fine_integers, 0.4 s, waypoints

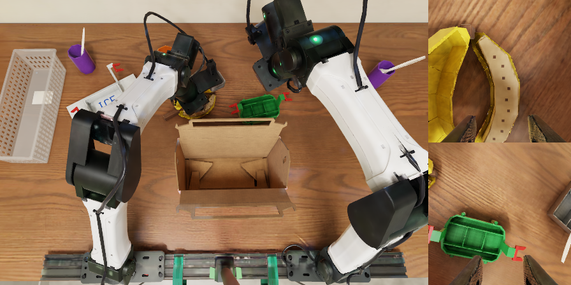R 439 -107 219, 46 3 -89, 49 -84 23, 31. L 433 73 61, 16 -26 -95, -85 -52 0, 39. Camera 61 33 788, 33 -1 -94, 0 -100 1
43858,-10666,21883,28277,8389,7051,3091,43277,7342,6082,25824,-14502,4043,3919

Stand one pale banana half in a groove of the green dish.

43861,-10675,21883,28277,8386,7051,2996,42899,7188,3713,25934,-14387,3799,4028
